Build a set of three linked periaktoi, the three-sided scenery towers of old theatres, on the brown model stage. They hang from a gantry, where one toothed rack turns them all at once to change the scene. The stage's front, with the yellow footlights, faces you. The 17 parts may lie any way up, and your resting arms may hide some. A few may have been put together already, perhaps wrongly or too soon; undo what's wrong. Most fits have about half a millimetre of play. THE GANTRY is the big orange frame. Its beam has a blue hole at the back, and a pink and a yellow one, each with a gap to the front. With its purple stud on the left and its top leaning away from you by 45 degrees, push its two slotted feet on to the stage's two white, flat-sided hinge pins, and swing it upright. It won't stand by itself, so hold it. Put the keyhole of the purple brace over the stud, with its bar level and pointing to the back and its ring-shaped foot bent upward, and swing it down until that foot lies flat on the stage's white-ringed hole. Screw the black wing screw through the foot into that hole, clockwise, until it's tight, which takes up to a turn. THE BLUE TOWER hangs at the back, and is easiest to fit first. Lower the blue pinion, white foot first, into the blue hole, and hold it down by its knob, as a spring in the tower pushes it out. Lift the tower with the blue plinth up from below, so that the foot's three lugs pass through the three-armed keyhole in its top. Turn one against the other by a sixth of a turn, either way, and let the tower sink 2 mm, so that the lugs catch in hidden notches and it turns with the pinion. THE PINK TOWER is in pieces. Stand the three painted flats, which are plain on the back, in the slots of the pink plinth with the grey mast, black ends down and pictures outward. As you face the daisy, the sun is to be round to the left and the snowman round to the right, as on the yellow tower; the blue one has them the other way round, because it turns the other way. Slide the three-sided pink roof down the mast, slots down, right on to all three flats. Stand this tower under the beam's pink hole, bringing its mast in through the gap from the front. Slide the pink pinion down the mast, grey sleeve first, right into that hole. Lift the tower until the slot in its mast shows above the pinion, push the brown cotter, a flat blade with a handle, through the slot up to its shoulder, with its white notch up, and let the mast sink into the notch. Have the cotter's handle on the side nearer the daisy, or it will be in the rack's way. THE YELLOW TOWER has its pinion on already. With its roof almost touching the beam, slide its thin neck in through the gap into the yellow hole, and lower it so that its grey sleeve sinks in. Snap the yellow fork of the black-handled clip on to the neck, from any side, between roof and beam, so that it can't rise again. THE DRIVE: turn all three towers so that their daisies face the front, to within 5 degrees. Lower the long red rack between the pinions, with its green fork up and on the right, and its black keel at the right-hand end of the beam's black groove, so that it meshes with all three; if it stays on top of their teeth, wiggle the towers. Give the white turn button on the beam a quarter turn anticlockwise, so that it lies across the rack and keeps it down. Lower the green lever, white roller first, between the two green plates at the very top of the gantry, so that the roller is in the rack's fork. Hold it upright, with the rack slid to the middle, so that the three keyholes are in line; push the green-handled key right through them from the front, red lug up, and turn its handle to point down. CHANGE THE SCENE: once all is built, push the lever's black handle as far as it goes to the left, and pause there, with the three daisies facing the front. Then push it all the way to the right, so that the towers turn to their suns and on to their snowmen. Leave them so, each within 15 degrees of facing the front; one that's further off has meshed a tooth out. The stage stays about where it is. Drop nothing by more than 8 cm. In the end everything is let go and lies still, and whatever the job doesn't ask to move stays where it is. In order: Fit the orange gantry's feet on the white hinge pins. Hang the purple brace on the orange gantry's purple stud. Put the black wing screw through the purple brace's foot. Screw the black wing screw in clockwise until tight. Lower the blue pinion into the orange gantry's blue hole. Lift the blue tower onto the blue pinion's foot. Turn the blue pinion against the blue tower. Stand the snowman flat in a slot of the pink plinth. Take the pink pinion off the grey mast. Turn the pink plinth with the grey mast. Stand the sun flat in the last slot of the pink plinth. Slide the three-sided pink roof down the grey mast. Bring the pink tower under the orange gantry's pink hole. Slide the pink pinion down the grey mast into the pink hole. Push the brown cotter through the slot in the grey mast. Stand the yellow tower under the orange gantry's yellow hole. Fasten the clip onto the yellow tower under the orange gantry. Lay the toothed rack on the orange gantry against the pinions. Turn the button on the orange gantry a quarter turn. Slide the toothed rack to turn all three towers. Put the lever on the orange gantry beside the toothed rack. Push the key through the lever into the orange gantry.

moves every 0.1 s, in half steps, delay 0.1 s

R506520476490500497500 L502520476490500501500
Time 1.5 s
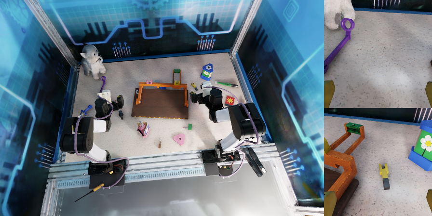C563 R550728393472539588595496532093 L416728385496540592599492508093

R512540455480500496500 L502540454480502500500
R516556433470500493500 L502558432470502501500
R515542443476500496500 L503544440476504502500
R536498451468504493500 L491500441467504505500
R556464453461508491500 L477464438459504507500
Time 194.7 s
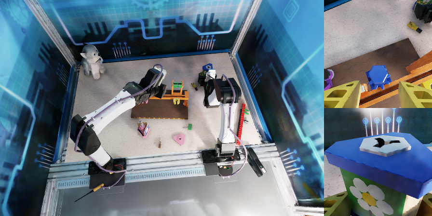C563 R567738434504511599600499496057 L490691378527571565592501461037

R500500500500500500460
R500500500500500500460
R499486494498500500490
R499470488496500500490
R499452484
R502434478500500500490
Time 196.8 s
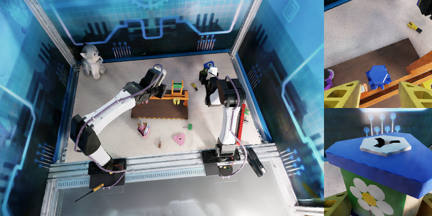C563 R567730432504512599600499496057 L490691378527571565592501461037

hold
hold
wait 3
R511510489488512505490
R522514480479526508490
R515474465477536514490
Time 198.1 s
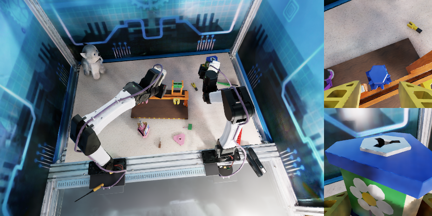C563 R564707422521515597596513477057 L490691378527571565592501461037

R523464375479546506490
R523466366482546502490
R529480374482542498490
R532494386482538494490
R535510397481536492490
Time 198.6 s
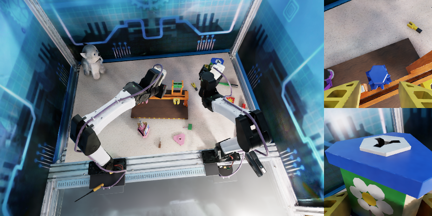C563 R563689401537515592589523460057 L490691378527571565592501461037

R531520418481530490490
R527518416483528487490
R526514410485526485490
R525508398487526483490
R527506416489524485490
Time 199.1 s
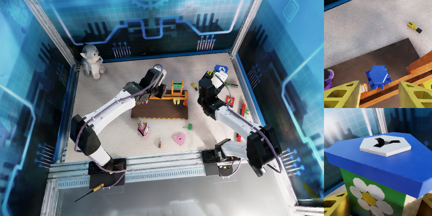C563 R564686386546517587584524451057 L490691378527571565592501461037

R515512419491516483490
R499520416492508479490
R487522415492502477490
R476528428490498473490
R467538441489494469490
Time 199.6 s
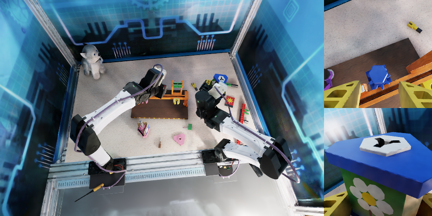C563 R559684371544513589585526455057 L490691378527571565592501461037

R462548451487492465490
R459554458485490461490
R457554464487492459490
R462552471489494459490
R461554469492492457490
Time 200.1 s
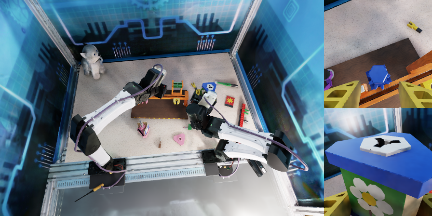C563 R546691363530512595594515468057 L490691378527571565592501461037

R459548466497492460490
R461538469499492464490
R455534468503492468490
R451528466506490472490
R451528466508490475490
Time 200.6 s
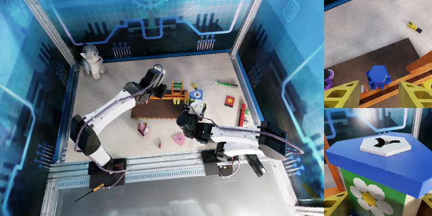C563 R534699358517510598598504483057 L490691378527571565592501461037

R463544467505494468490
R473554468503498462490
R477570466502498456490
R490560473503500460490
R478542476506496476490
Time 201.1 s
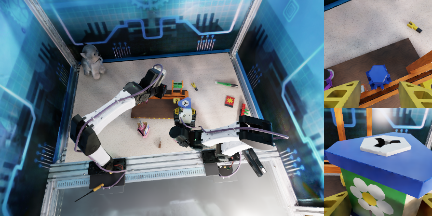C563 R522709351505509599600491496057 L490691378527571565592501461037

R462526477507492491490
R438520475506488497490
R448516479506490495490
R447526491502486496490
R438536501500482498490
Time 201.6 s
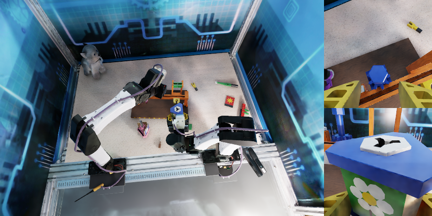C563 R512715347495507600600493505057 L490691378527571565592501461037

R427550504496474496490
R437544505497476494490
R430534516496482500490
R423530534496488506490
R416536545496492506490
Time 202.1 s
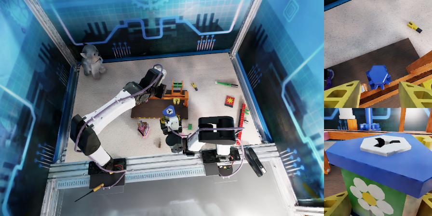C563 R501721348481509598598499519057 L490691378527571565592501461037

R433536536496492500490
R455540538496498496490
R471542540497502492490
R480544544497506490490
R485544539497506488490
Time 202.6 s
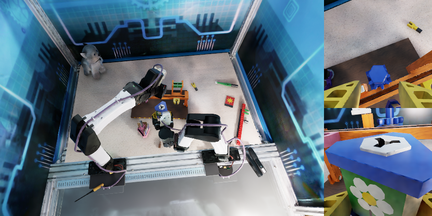C563 R491724356479509597598507520057 L490691378527571565592501461037

R491540531497504488490
R496540526497502486490
R500540522497502486490
R500538520497502484490
R502540522498504482490
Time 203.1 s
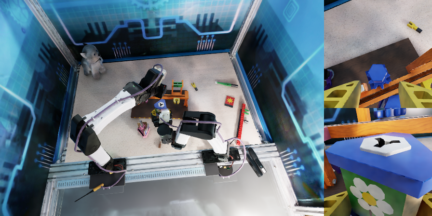C563 R490727360481509598598509519057 L490691378527571565592501461037

R504544526496506480490
R506546529496506480490
R506546529496506478490
R508544527496506478490
R508544525494504475490
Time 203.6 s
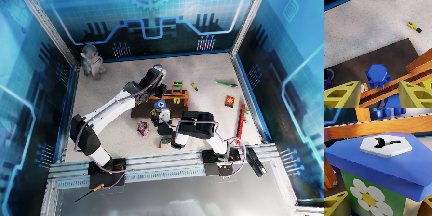C563 R489727361481507598598510518057 L490691378527571565592501461037

R508544525494504475490
R508544525494504475490
R508542523494506475490
R508542523494506475490
R510542523494506475490
R508542523494506475490
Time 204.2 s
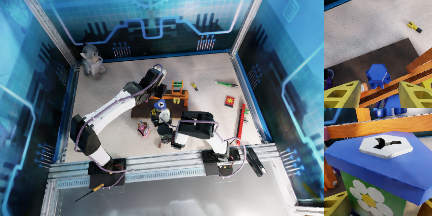C563 R489727361481507598598510518057 L490691378527571565592501461037

R510540521494504477490
R510540519496504478490
R511538515496504478490
R511536513496504480490
R511530509495506484490
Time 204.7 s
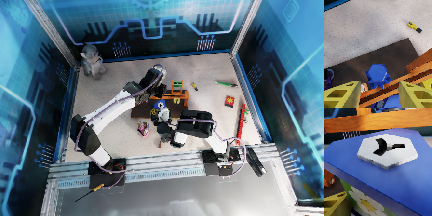C563 R489730364482509598598506518056 L490691378527571565592501461037

R500516496497502488460
R491506487499498494460
R493500489500498498460
R497498490
R497496492
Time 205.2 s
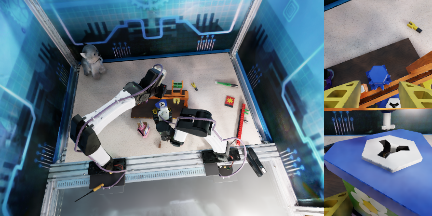C563 R491733366484512598599500516055 L490691378527571565592501461037

R499496494
R502496498
R504498500
R504498500
R504498500
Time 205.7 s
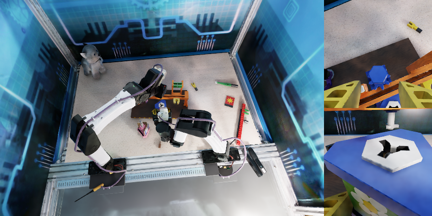C563 R490733365484512598599500517055 L490691378527571565592501461037

hold
hold
hold
R500520498491496493490
R500536498481494486490
R500546496475492482490
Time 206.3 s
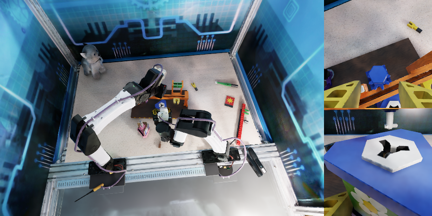C563 R491733365484513598599499516055 L490691378527571565592501461037

R496526504475492488490
R491506507475490492490
R491504507478490494490
R491502507484492499490
R493504507488494501490
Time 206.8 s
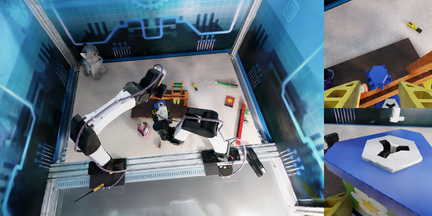C563 R490734365483522596598496518055 L490691378527571565592501461037

R494506505490496501490
R494506505492496503490
R494506505492496503490
R496506506492496503490
R494506505492494503490
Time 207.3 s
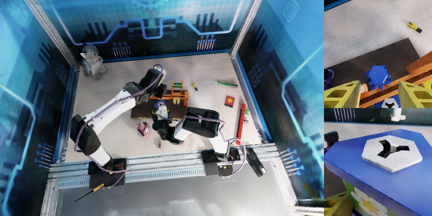C563 R490734365483523596598495518055 L490691378527571565592501461037

R494506505492494503490
R494506505492494503490
R496504506492496501490
R496504504494496499490
R498504502
hold
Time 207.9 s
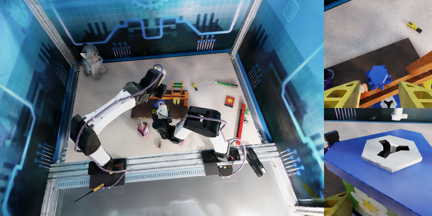C563 R490734366482526595598497519055 L490691378527571565592501461037

hold
hold
hold
R500502498500500500522
R500502498500500500522
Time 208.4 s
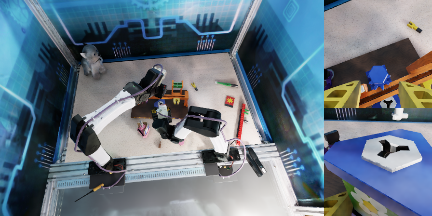C563 R489734366481526595598498520055 L490691378527571565592501461037

R500502498500500500519
R502496500
R504494502
R504494502
R504468504509506509500
R503444508517510515500
R503444506521512516500
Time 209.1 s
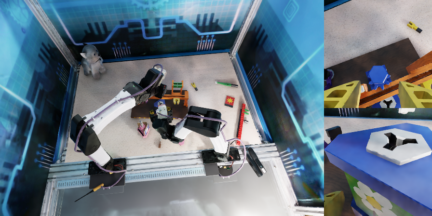C563 R489735366480528594598498522075 L490691378527571565592501461037

R504448504523512514500
R504460500523512512500
R506472501521512508500
R506496497518510502500
R505508492514506497500
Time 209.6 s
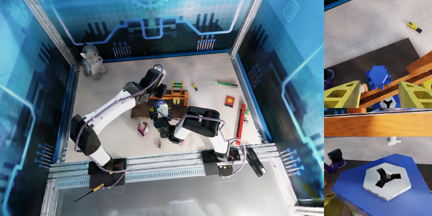C563 R489729368483516597599504516075 L490691378527571565592501461037

R503510490510504495500
R503504492508504497500
R503506492508504497500
R503514490506504495500
R501520490507504493500
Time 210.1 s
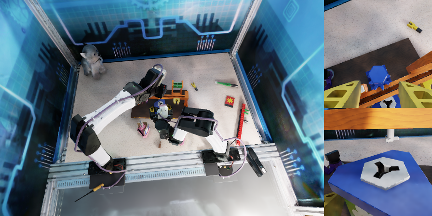C563 R489730368485511598599502515075 L490691378527571565592501461037

R499514490506504495500
R499506492506502497500
R499500494
R499498494
R499502494
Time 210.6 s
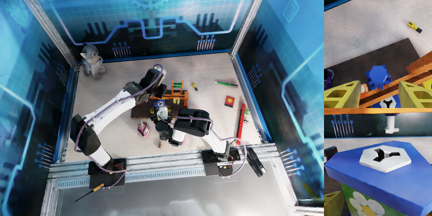C563 R490732367486510599599500514075 L490691378527571565592501461037

R499504494
R499504494
hold
hold
hold
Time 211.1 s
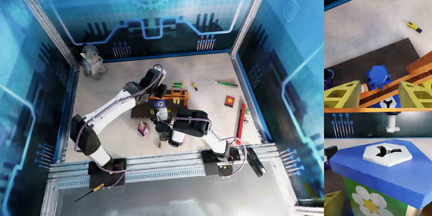C563 R490733366487509599599499514075 L490691378527571565592501461037

hold
hold
hold
R498500498498502500500
hold
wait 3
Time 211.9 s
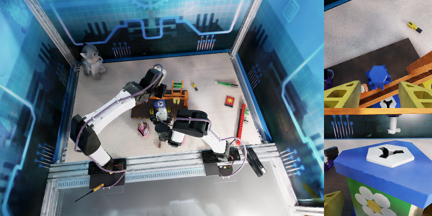C563 R489732366487509599599499513075 L490691378527571565592501461037

hold
hold
R500494500
R498494500
R498492500
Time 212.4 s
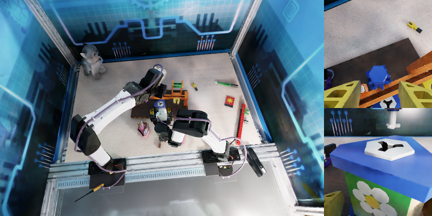C563 R489734366488510599599498512075 L490691378527571565592501461037

R498492500
R498492500
R498492500
R498492500
R498492500
R498494500
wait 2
R500500500500500500460
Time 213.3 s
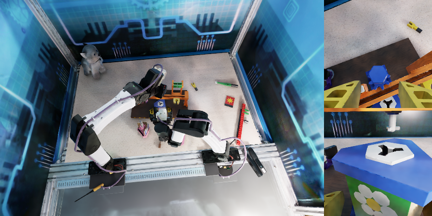C563 R489733366488509599599499512075 L490691378527571565592501461037

R500500500500500500460
R500500500500500500460
R500500500500500500460
R500500500500500500460
R500500500500500500460
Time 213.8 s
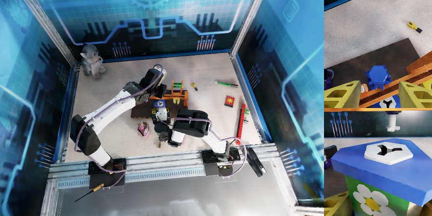C563 R489733366488509599599499512054 L490691378527571565592501461037

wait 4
R500498504500498500490
R499496510500496500490
R501496514
R499496516
R496496518
R498496522
R498496524
R498496524
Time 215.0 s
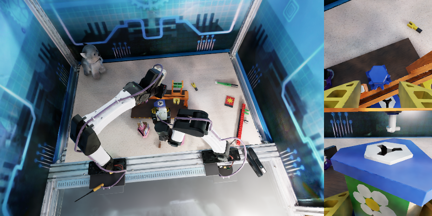C563 R489733367488510599599499513054 L490691378527571565592501461037

R496498524
R494498524
R494498524
R494498522
R496500522502494498490
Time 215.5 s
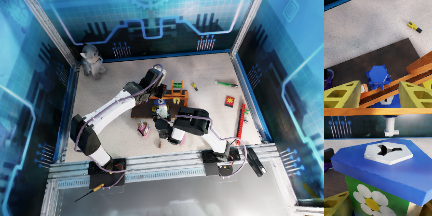C563 R490732370488510599599500512054 L490691378527571565592501461037

R496502524502494498490
R496502524
R494502524
R494502522
R494504522
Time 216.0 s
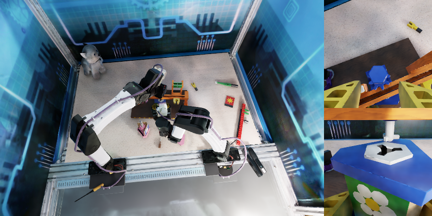C563 R490732373487510599599499513054 L490691378527571565592501461037

R496506524
R498506526
R500506528
R503506530
R507508531
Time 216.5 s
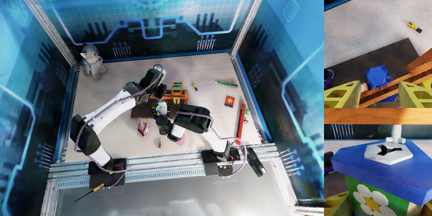C563 R489731374485510598599499515054 L490691378527571565592501461037

R507508531502502500490
R506508527
R508508527
R510508525
R510508525
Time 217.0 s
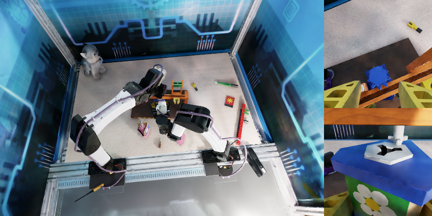C563 R488731375484510598599499516054 L490691378527571565592501461037

R510508525
R510508525
R510504521
R500504502
R491504489
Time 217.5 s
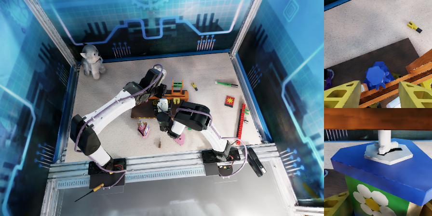C563 R491732380488509599599499512054 L490691378527571565592501461037

R491502489
R493504491
R497504494
R497504494
R498504496
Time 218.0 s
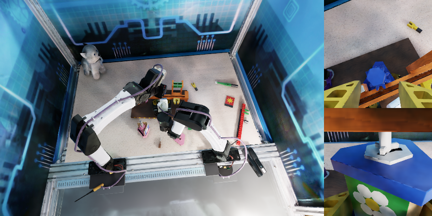C563 R491732380487508599599500513054 L490691378527571565592501461037

R498504496
R500504496
R500504496
R502504498
R502504498
R502504498
R504504500 L490500499498486500500
R502504500 L480498498496470500500
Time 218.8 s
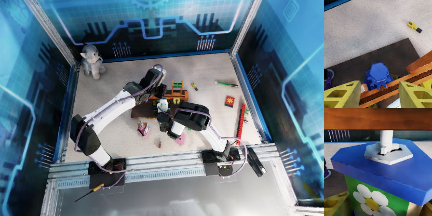C563 R490732379487508599599500513054 L490691378527571565592501461037

L480496500498462500500
L486494501498462500500
L500492504500468498500
L505492508502472498500
L507500513502478500500
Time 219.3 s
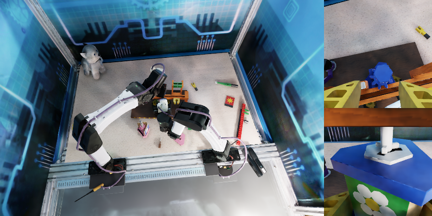C563 R490732379487508599599500513054 L489691378517572568597498477037

L509504515502482502500
L505504510502488502500
L499504510502490504500
L497502510502492504500
L497506512502492504500
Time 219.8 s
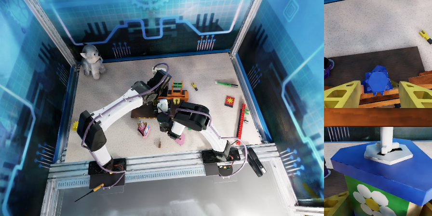C563 R490732379487508599599500513054 L491693380513572569599498484037

L497506512500494504500
L497506514502494504500
L497504516502494502500
L497500514
L497496512
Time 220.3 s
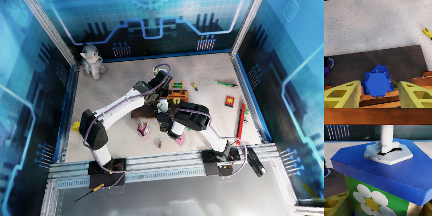C563 R490732379487509599599499513054 L491696380511573568599500484037

L499494510
L499494510
L499494510
L499494510
L499492510
L499490508
L499490506
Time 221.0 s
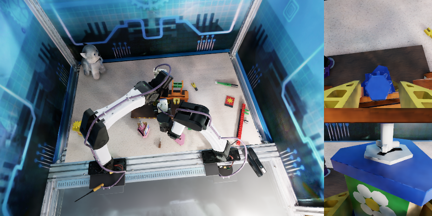C563 R490732379487509599599499513054 L491697381510573568599500485037

L498494504
hold
hold
hold
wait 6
L498500502500500500463
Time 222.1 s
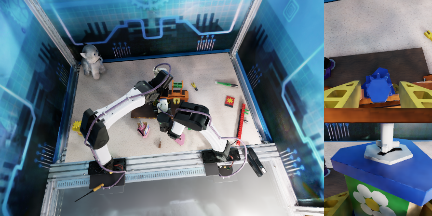C563 R490732379487509599599499513054 L491696381509572569599500486037

L498500500500500500463
L500500500500500500479
L500500500500500500479
L500500500500500500479
hold
hold
hold
hold
R500500498
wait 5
L506498501500510500490
L512496501502520500490
L512496501502518498490
L512496499502520498490
